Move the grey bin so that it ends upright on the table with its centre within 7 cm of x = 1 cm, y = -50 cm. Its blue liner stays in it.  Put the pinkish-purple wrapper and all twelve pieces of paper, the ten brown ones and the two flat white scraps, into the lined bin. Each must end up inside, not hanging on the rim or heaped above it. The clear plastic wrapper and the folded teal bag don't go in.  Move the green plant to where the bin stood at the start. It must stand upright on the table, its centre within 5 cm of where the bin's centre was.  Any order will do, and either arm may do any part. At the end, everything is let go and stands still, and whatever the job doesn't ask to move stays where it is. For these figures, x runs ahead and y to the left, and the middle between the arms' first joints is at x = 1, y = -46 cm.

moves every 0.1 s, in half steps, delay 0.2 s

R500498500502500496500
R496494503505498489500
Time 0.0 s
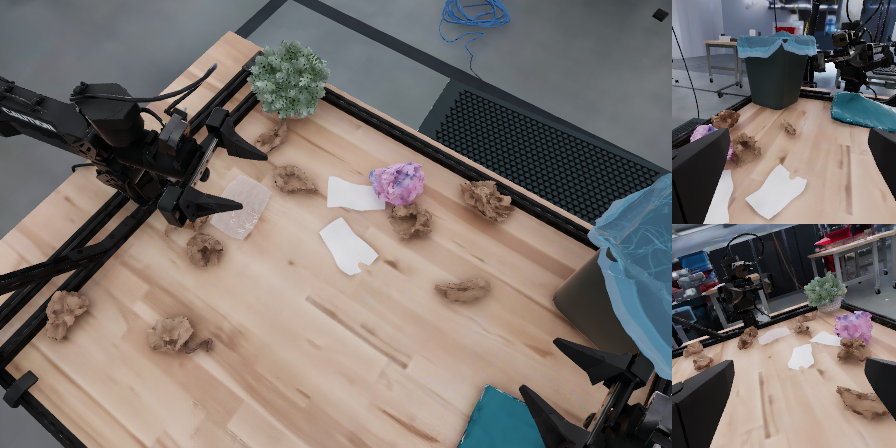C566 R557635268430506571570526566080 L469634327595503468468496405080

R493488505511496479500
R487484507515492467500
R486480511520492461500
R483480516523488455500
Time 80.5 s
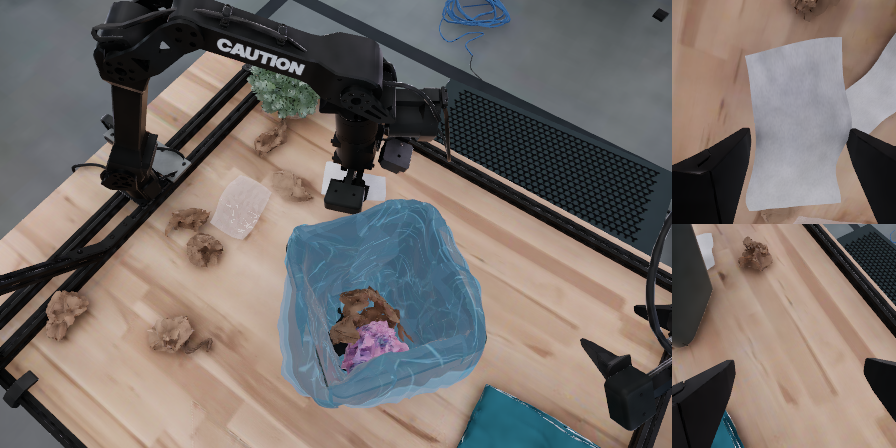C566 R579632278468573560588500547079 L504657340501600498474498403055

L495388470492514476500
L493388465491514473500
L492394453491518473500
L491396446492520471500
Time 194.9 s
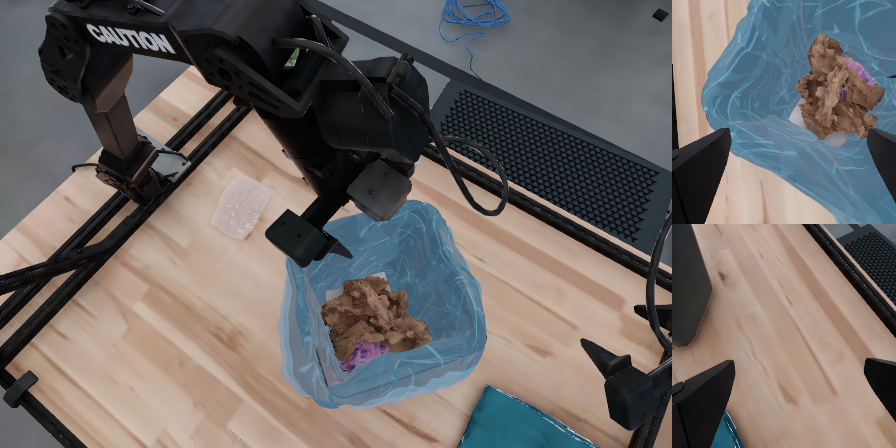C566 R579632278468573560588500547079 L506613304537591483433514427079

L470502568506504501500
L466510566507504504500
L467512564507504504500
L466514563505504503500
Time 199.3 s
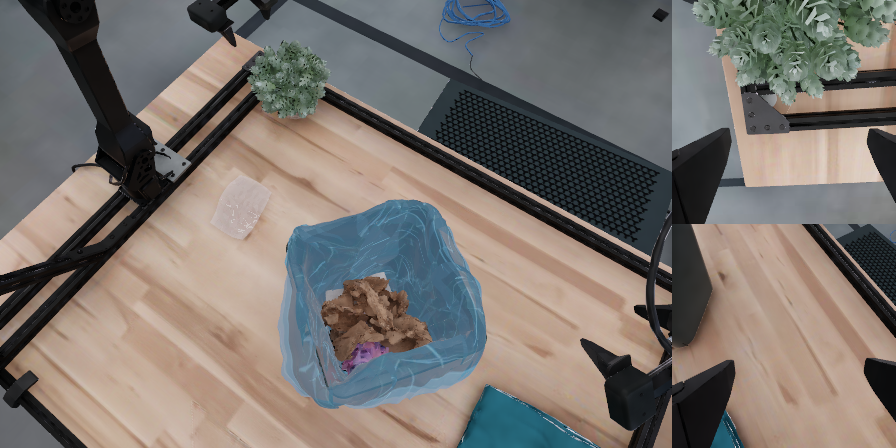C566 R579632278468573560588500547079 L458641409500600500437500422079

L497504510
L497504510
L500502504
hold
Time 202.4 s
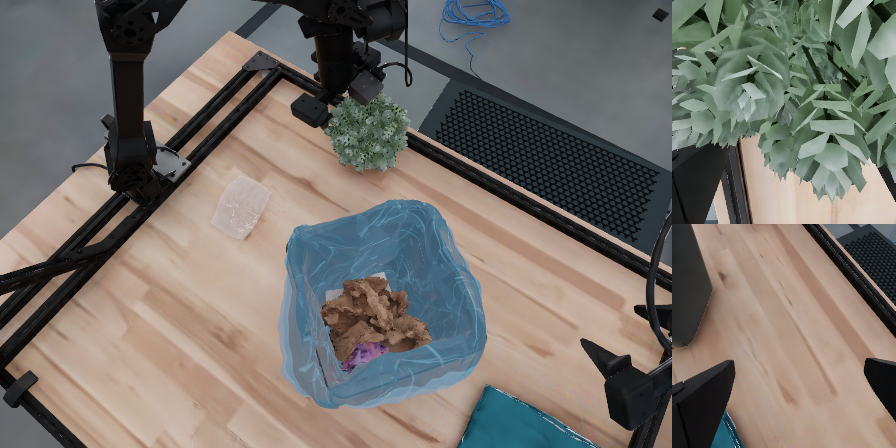C566 R579632278468573560588500547079 L499662377504600497437500422079

L558498453495500493500
L558498453493500492500
L560498452491500491500
L559496454493500492500
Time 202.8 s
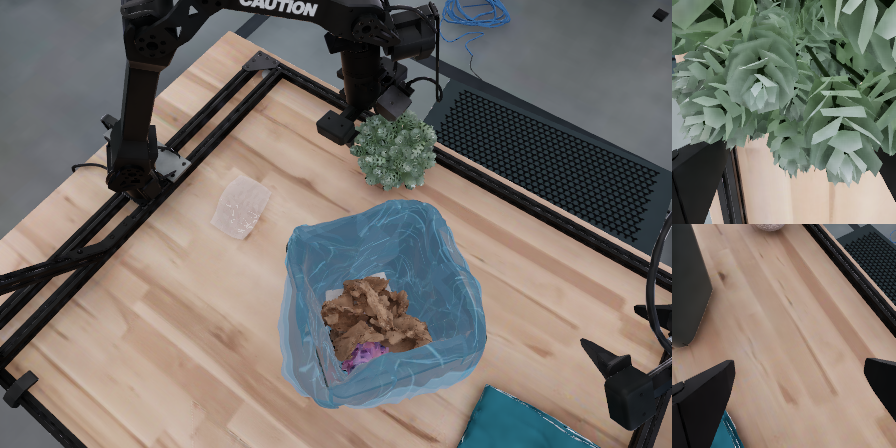C566 R579632278468573560588500547079 L512662367509599493437500422079

L558498453491500491500
L558498451490500488500
L558498453490500488500
L558496453491500487500
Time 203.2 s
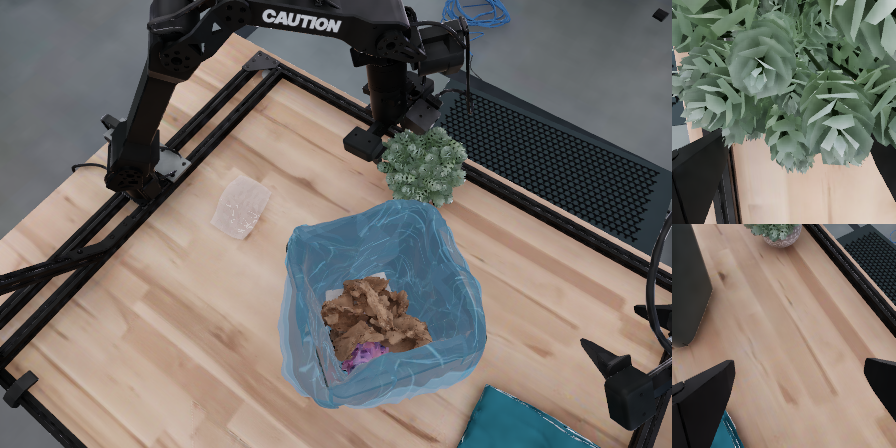C566 R579632278468573560588500547079 L522662359515598488437500422079

L558498451491502487500
L559498454489502486500
L559496454488500485500
L559496449486500484500
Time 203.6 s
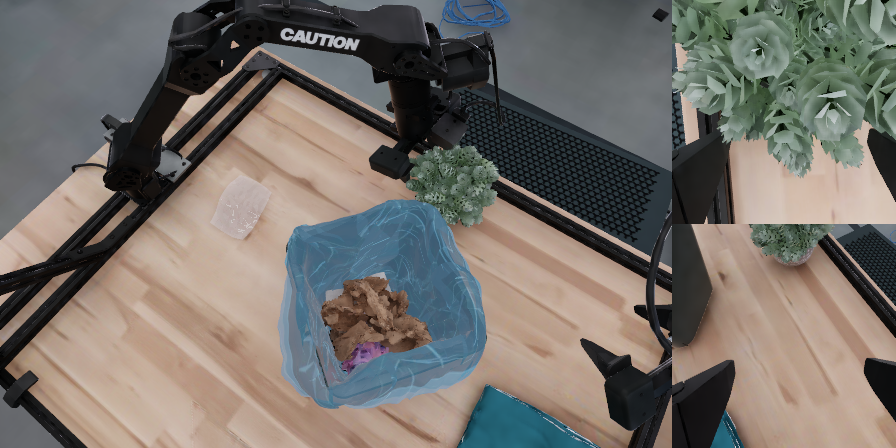C566 R579632278468573560588500547079 L534662350524596482437501422079

L558496453488500485500
L558498453486502484500
L558496451485500481500
L558496451485500481500
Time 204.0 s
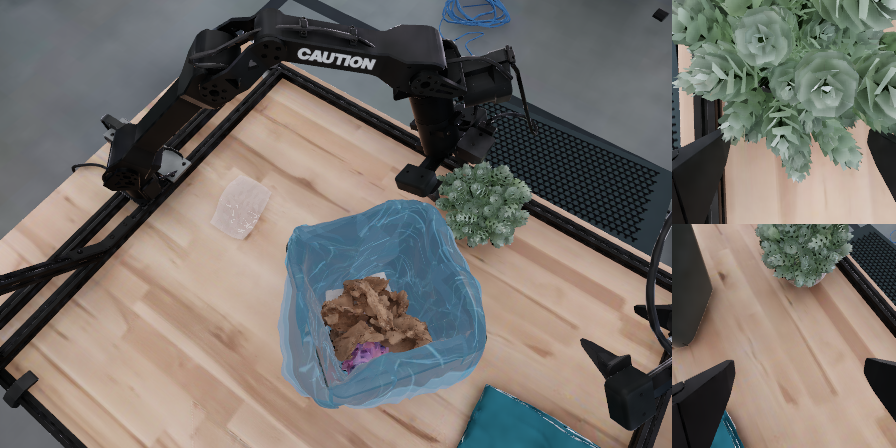C566 R579632278468573560588500547079 L546662340534591474437501422079

L559496454483500480500
L556496457483502480500
L547496461485502481500
L531498473490500488500
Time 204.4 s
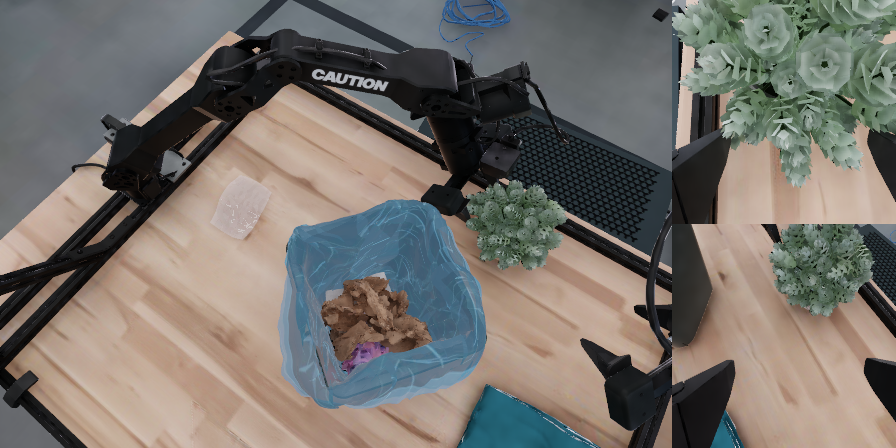C566 R579632278468573560588500547079 L558662331545582465437501422079

L525500477492500489500
L523498480494500490500
L522500480493500492500
L518498482493500492500
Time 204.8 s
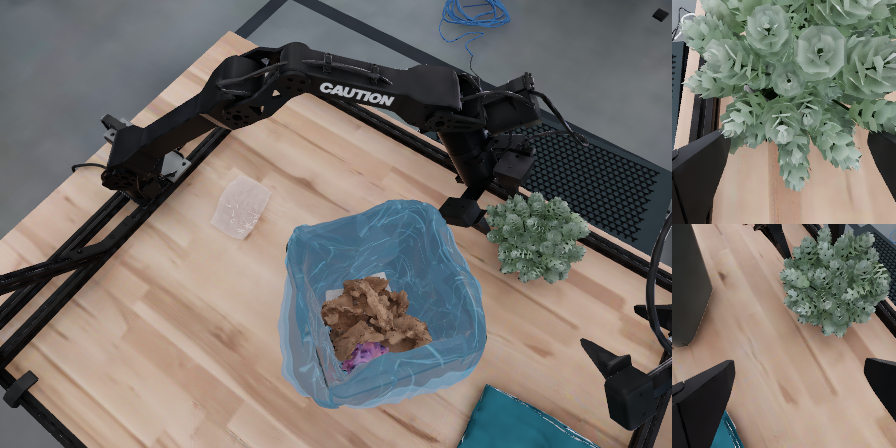C566 R579632278468573560588500547079 L565661326553575459437501422079

L514498487494500495500
L512500490496500495500
L509498491
L508500493497502496500
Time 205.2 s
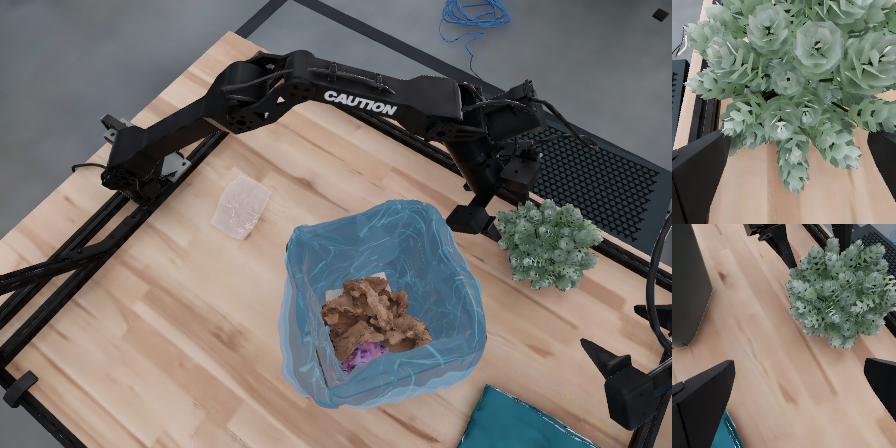C566 R579632278468573560588500547079 L568661323556570456438501422079

L508498493
L509498491497500496500
L506498492
L503502495
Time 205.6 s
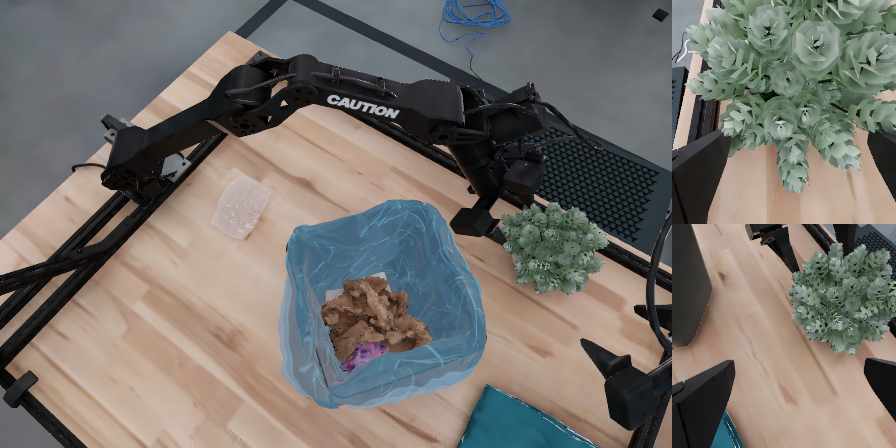C566 R579632278468573560588500547079 L570661321557568455437501422079

hold
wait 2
L478496518
L452494536
L461494532
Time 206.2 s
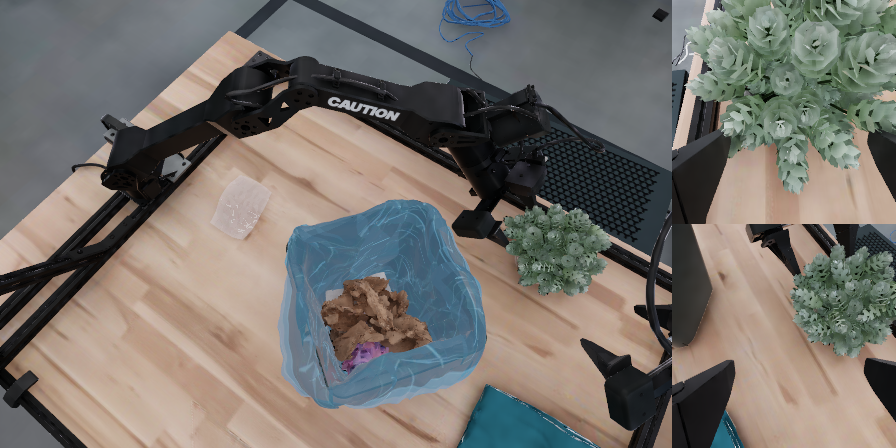C566 R579632278468573560588500547079 L570661321558568454437501422079

L464486531
L453480535
L444478543
L467484530
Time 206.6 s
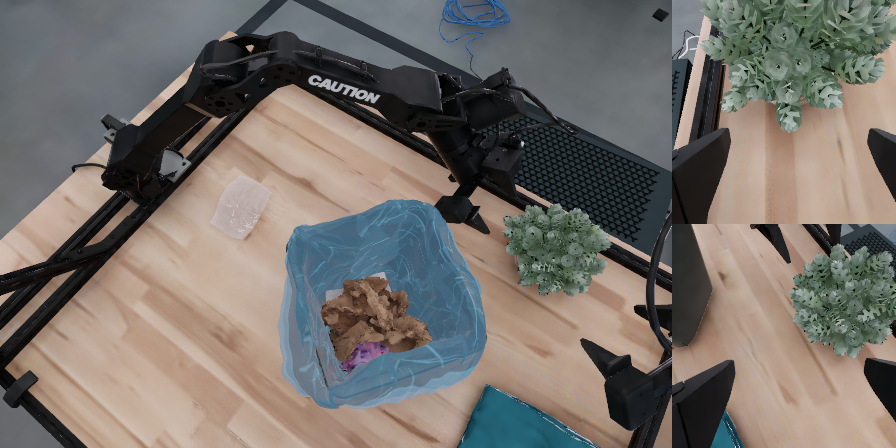C566 R579632278468573560588500547079 L561659327558568454438500422079

L468480524
L456472529
L447466543
L469478527
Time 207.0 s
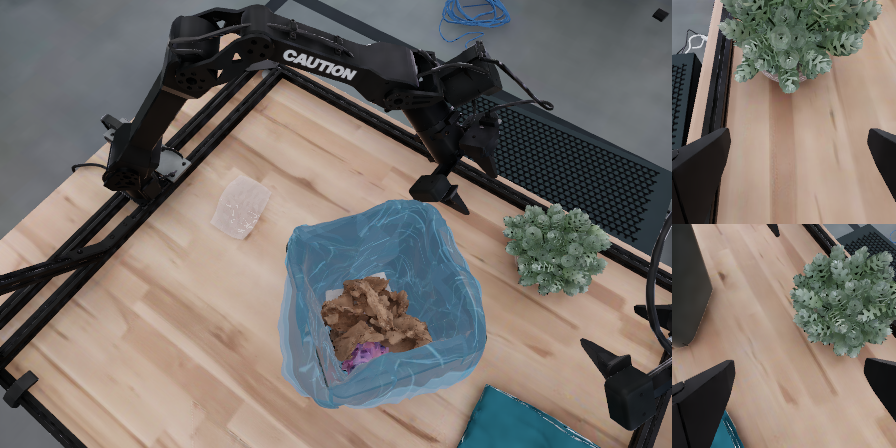C566 R579632278468573560588500547079 L552654335558567454438500422079

L460468529
L441448542
L429430556
L431424552
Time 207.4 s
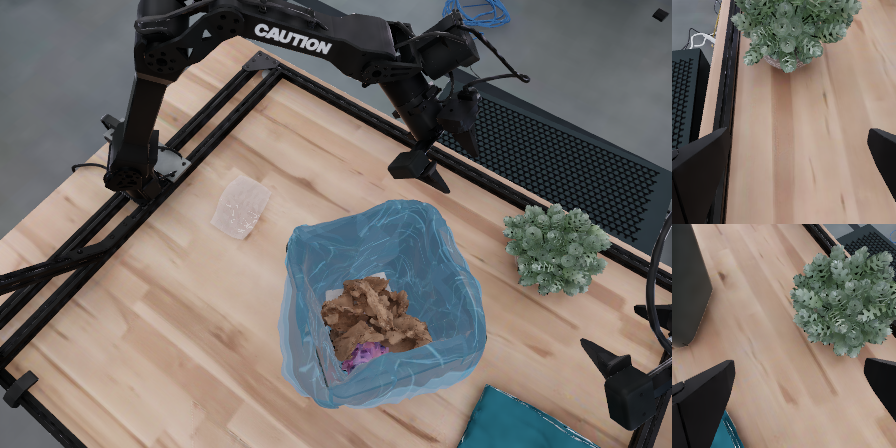C566 R579632278468573560588500547079 L543646342558567454438500422079

L433422547
L436418546
L463450528
L488484510
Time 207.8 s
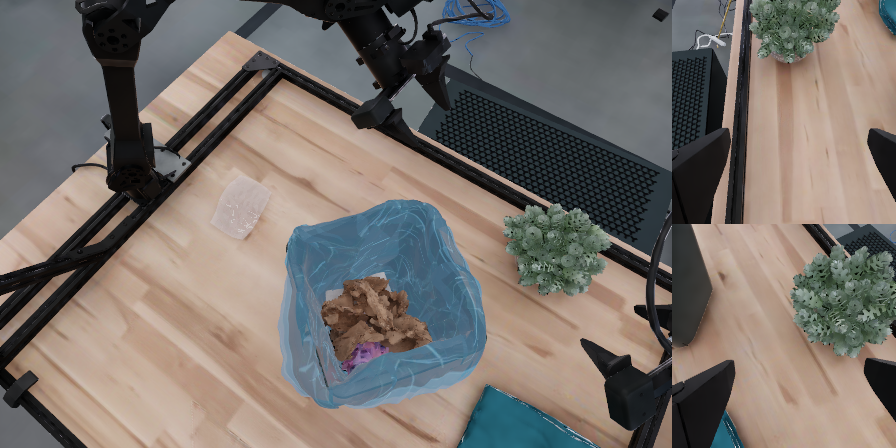C566 R579632278468573560588500547079 L530631353558567454438500422079

hold
hold
hold
hold
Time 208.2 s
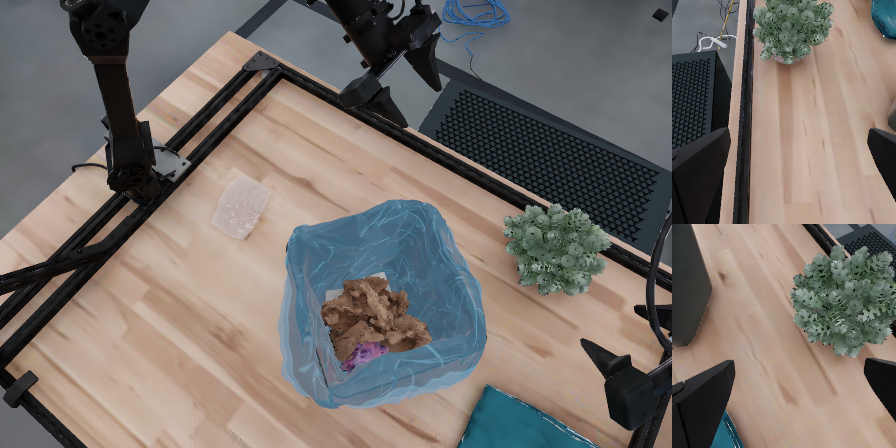C566 R579632278468573560588500547079 L528628354558567454437501422079

R501498503501498498500
R501494507497498496500
R497486514494496495500
R494480524491494491500
R494478533490490488500
R494476542488488487500
R493478550485488486500
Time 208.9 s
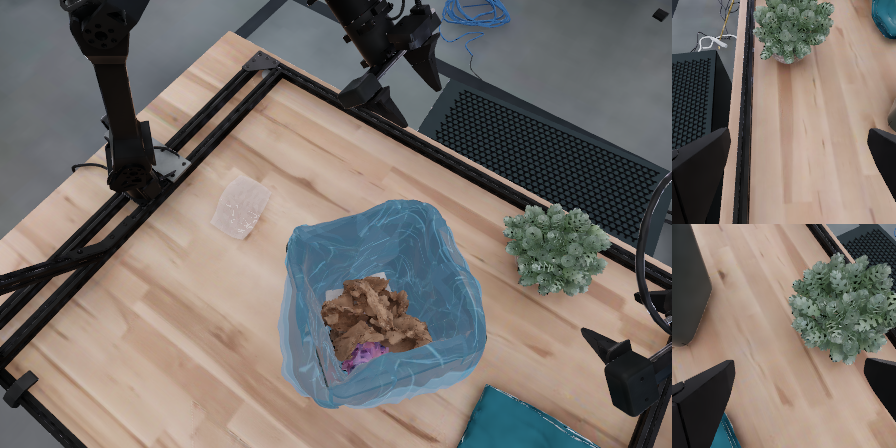C566 R579629282469577556586498550079 L528628354558567454437501422079

R487480556483486485500
R483486563483484485500
R483494568481484484500
R480504571481482484500
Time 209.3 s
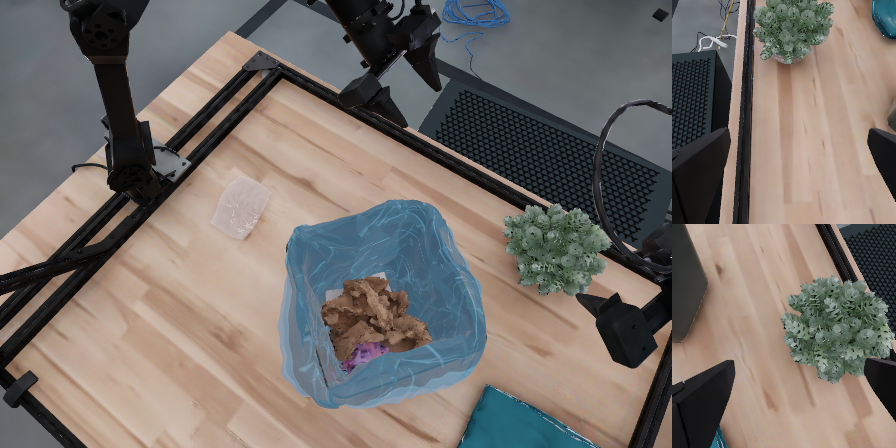C566 R577625293473585544581496558079 L528628354558567454437501422079

R478514570482480482500
R476522569481480484500
R476528564481482484500
R477536558483482485500
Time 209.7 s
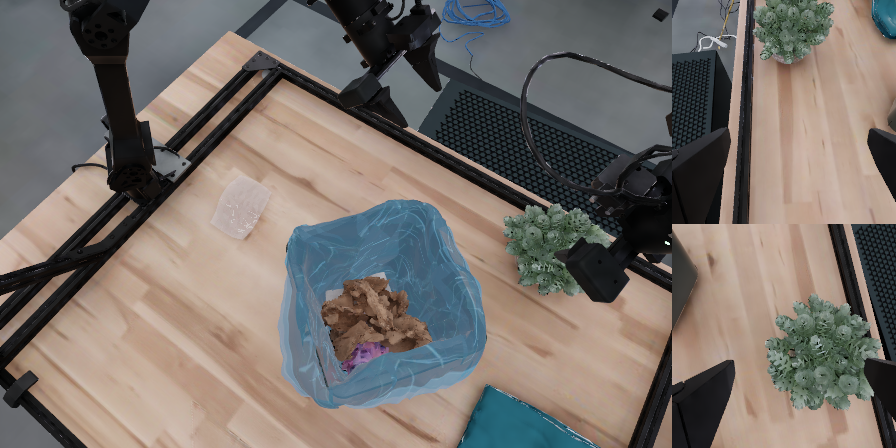C566 R572627309479594528571495570079 L528628354558567454437501422079

R481540551485482486500
R480542544486484488500
R484538537487486491500
R486534527488488492500
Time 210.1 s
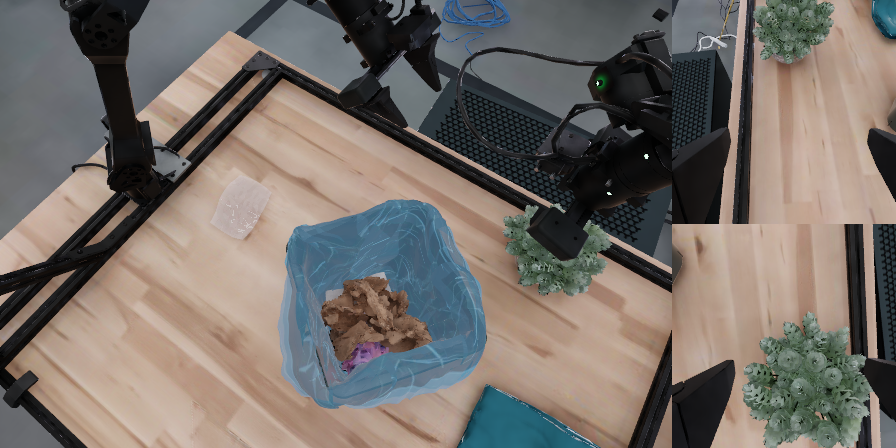C566 R568634318485598516563497578079 L528628354558567454437501422079

R489526517492492494500
R495518511496496495500
R498506504
hold
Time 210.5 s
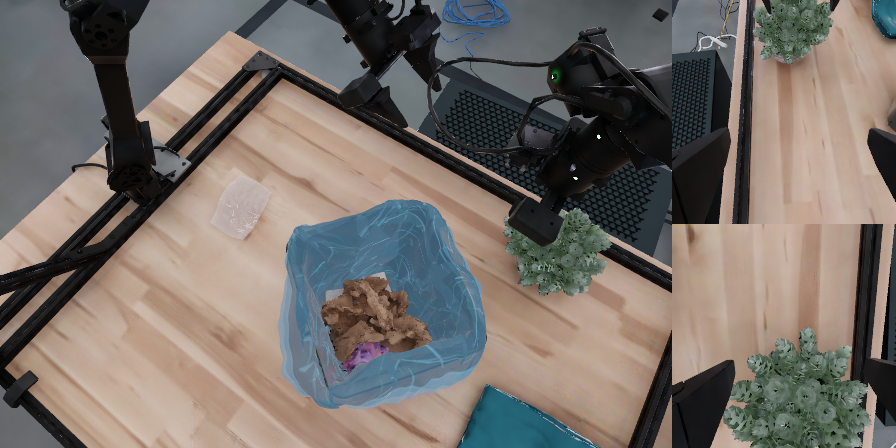C566 R565641323489599509557499582079 L528628354558567454437501422079

hold
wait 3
R498514504
R497524505497500496500
R497532505496502495500
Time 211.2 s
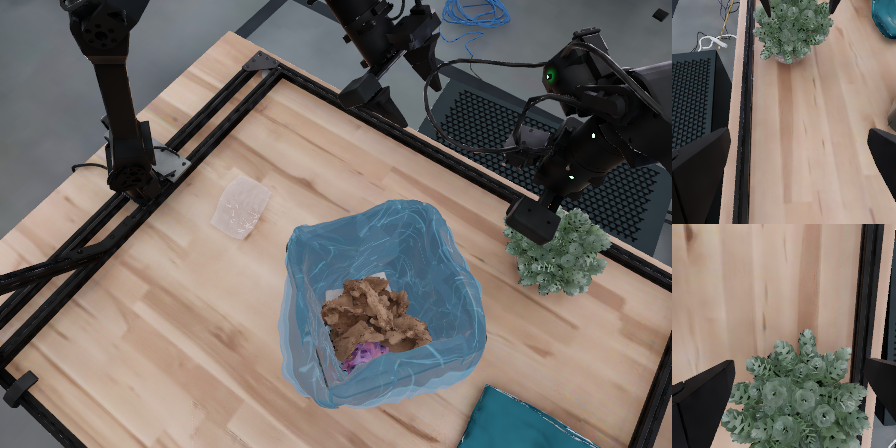C566 R565641323489599508556499583079 L528628354558567454437501422079

R495530504496502495500
R497530505497502496500
R497530505498500495500
R498524504
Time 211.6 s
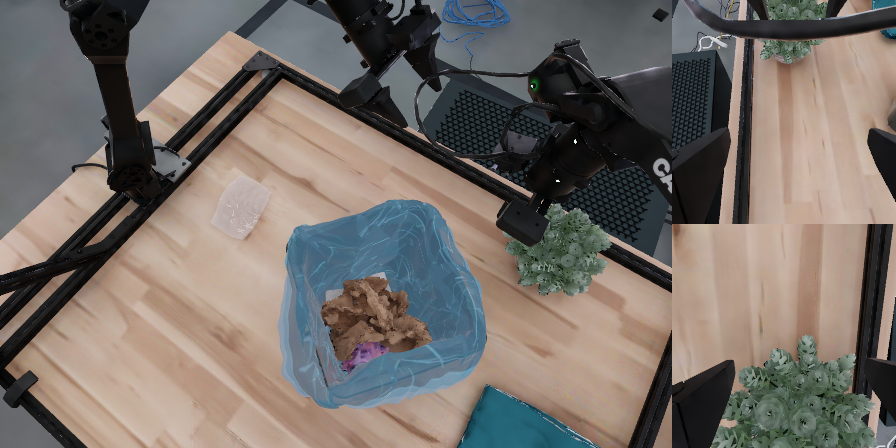C566 R564647325493600506557499582079 L528628354558567454437501422079

R499524502497500496500
R502528501496502495500
R502532501496502495500
R500532500496502495500
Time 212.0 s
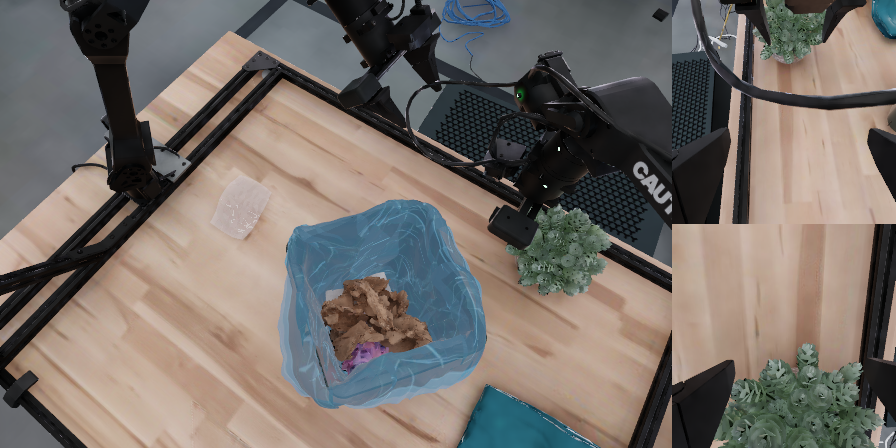C566 R564653325495600504557499582079 L528628354558567454437501422079

R500532500
R500530500496502495500
R500526500
R510514494
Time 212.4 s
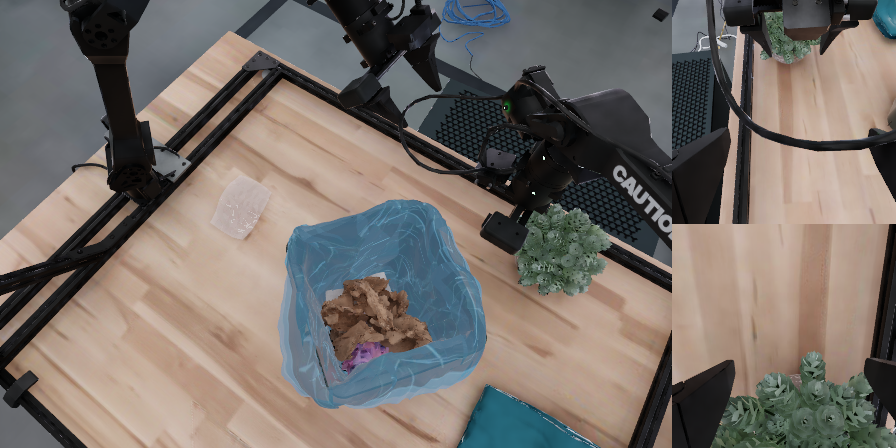C566 R564658325498600502557500582079 L528628354558567454437501422079

R521504486
R524500483
R519500485
R519502485
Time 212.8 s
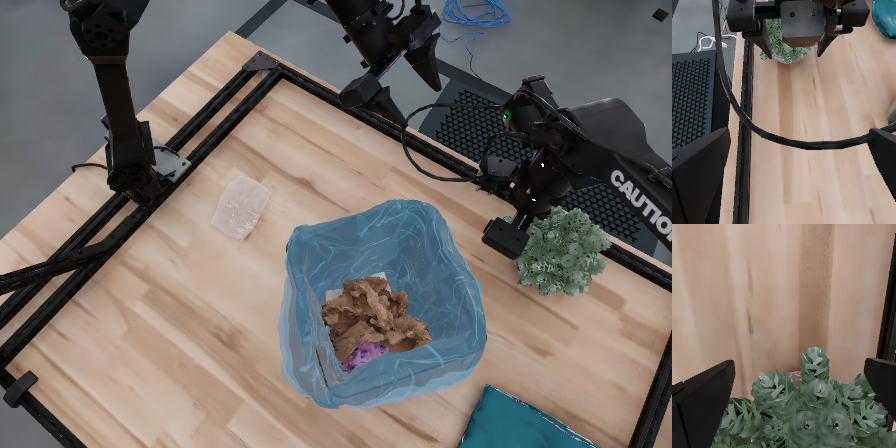C566 R567661323499600501558500581079 L528628354558567454437501422079

R522502484
R526502484
R525502481
R518502487
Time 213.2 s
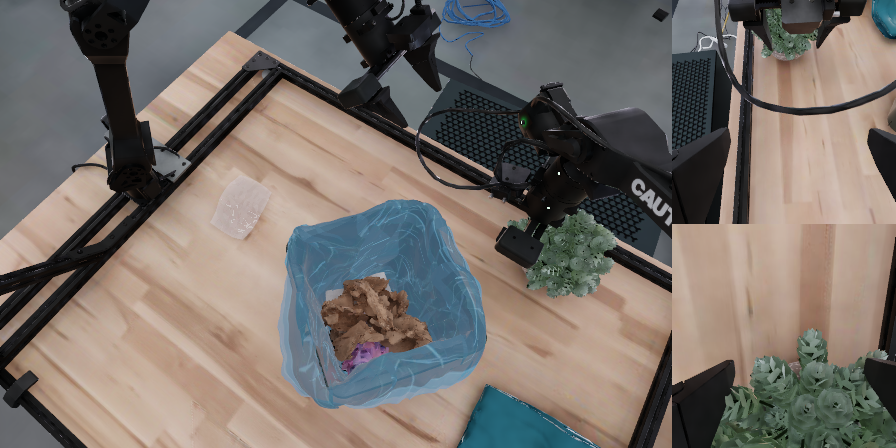C566 R571661321499600501558500582079 L528628354558567454437501422079

R518502487
R519500485
R525500481
R525500481499500497500
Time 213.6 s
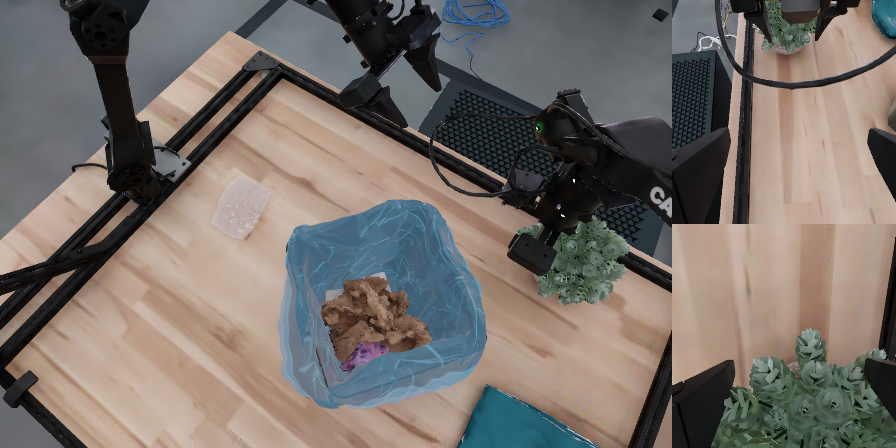C566 R575661318499600501558500582079 L528628354558567454437501422079

R525502481
R525504481
R521502486
R521500486
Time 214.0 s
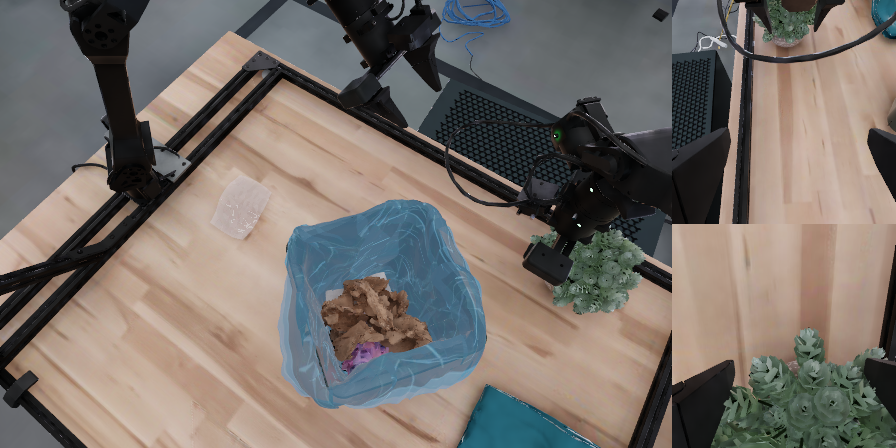C566 R580661314499600501558500582079 L528628354558567454437501422079

R522502484
R525502481
R525502481
R524502483
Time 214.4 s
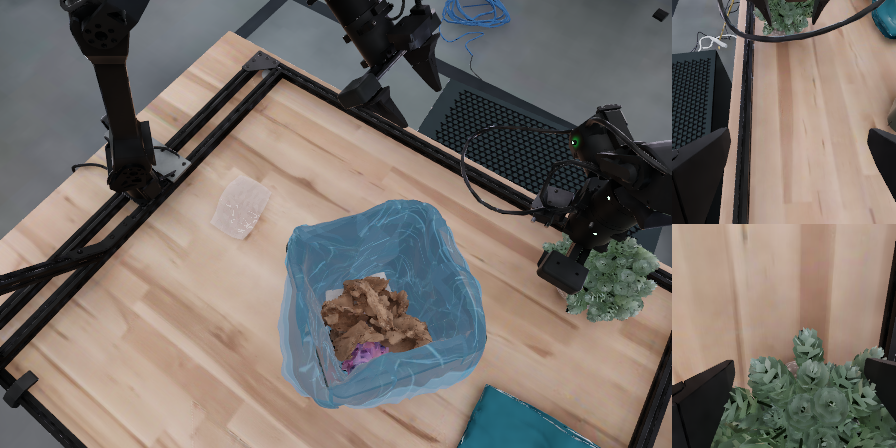C566 R584661311499600501558499582079 L528628354558567454437501422079

R523500485
R521502486
R512502490
R512502490
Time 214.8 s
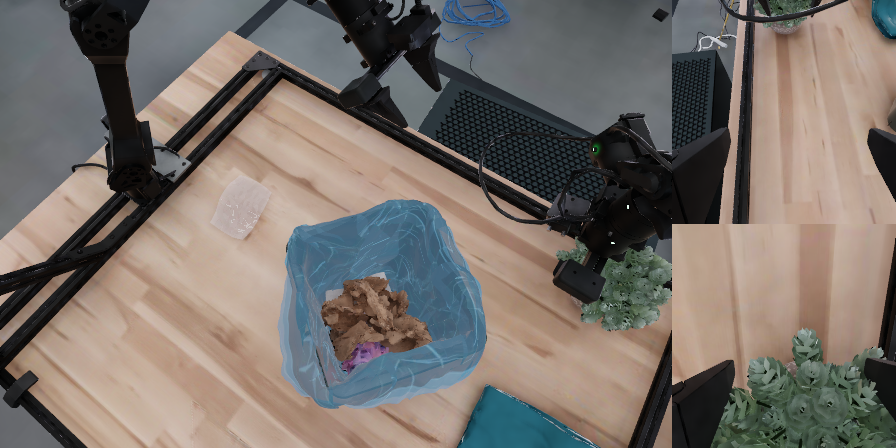C566 R588661308499600501558499582079 L528628354558567454437501422079

R513500488
R515500488
R512502490
R513500493
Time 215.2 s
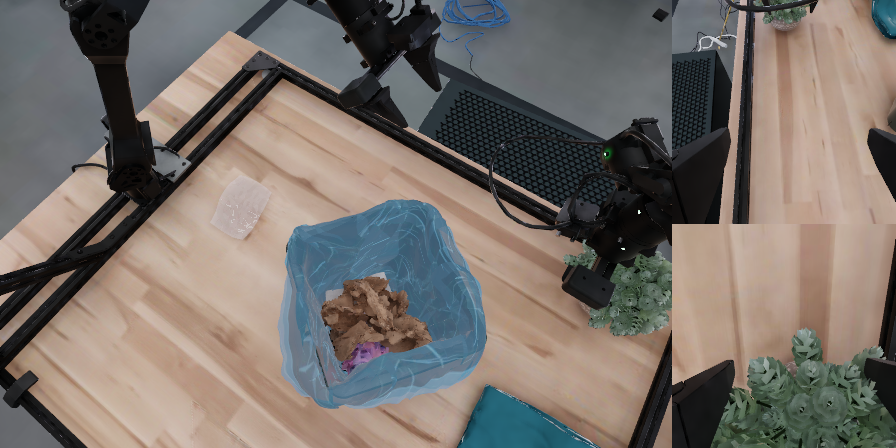C566 R591661306499600501558499582079 L528628354558567454437501422079

R511502492
R511502492
R509502491
R508500493
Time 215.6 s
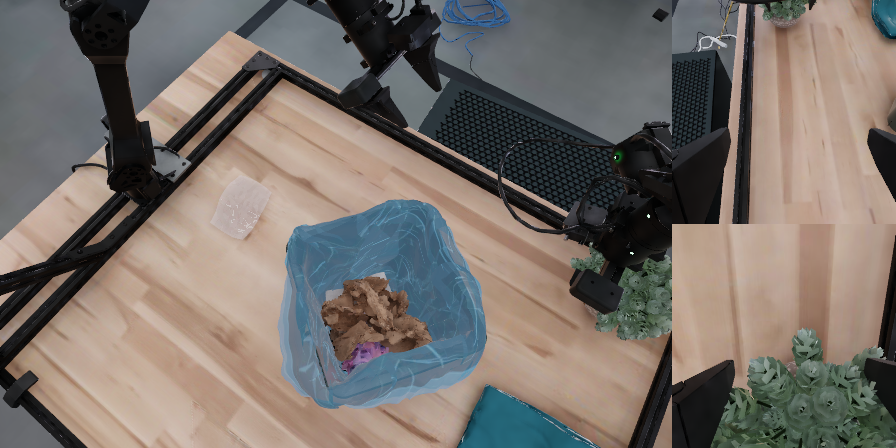C566 R593661305499600501558499582079 L528628354558567454437501422079

R508500493
R508500493
R510502494
R508502493
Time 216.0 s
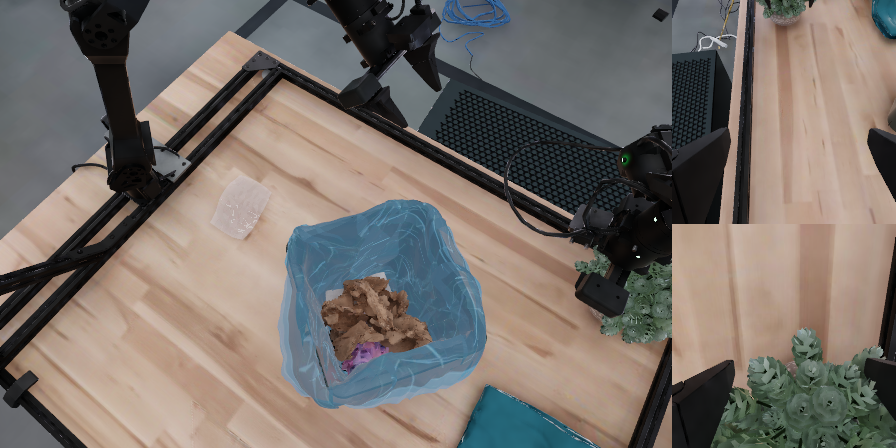C566 R594661304499600501558499582079 L528628354558567454437501422079

R508502493
R508502493
R511500492
R508500493
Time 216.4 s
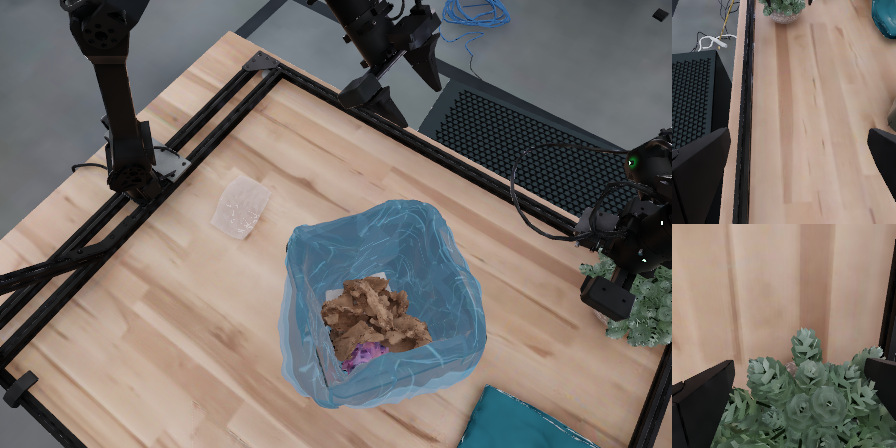C566 R596661303499600501558499582079 L528628354558567454437501422079

R505500496
hold
hold
hold
